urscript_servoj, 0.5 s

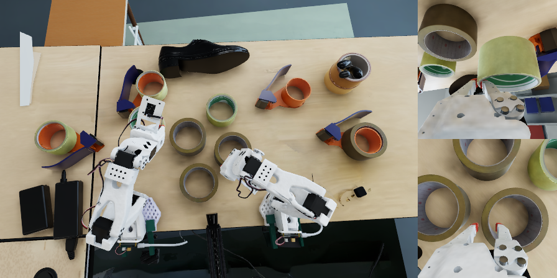R joints -59 -33 34 67 -93, 112 -49 67, 20 24 -95, 76 -65 0, 24. L joints 19 -42 30 59 93, 200 125 130, 63 -23 -74, 36 93 1, 3. Camera 6 14 696, 26 -3 -96, -5 -100 2
servoj([-1.0264, -0.5750, 0.5909, 1.1659, -1.6160]) # right
rq_move(201) # right
servoj([0.3290, -0.7393, 0.5199, 1.0342, 1.6217]) # left
rq_move(249) # left

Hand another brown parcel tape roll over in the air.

servoj([-1.0287, -0.5010, 0.6607, 1.0381, -1.6168]) # right
rq_move(205) # right
rq_move(255) # left
